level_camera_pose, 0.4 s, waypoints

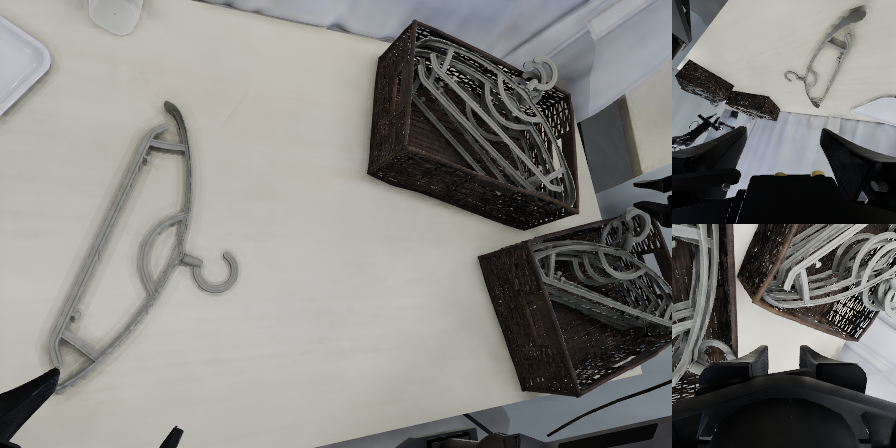R 783 441 290, 9 88 46, -38 -40 83, 29. L 25 438 -27, 51 57 65, -86 28 42, 99. Camera 684, 43 85 31, 89 -45 0
R696610323509588546462460583029 L506610243551557565414528542099

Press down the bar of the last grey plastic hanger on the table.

R671613338498589546416473547030 L506610243550556565414528543100
